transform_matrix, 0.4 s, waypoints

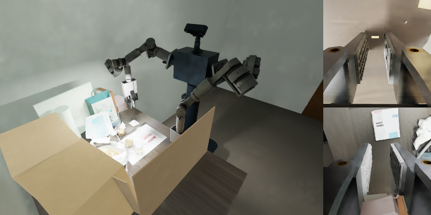R 410 -210 147, 0 0 -100, 99 -15 0, 20. L 456 246 19, 0 1 -100, 4 100 1, 17. Camera 969 581 779, -61 -55 -56, -67 74 0
right matrix: 0.151 0.989 -0.001 0.410 0.989 -0.151 0.003 -0.210 0.003 -0.001 -1.000 0.147; gripper: 0.020
left matrix: -0.999 0.036 0.000 0.456 0.036 0.999 0.006 0.246 0.000 0.006 -1.000 0.019; gripper: 0.017

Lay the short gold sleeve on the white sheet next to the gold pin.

right matrix: 0.148 0.989 -0.001 0.410 0.989 -0.148 0.003 -0.210 0.003 -0.001 -1.000 0.147
left matrix: -0.999 0.034 0.000 0.455 0.034 0.999 0.007 0.246 0.000 0.007 -1.000 0.016; gripper: 0.018
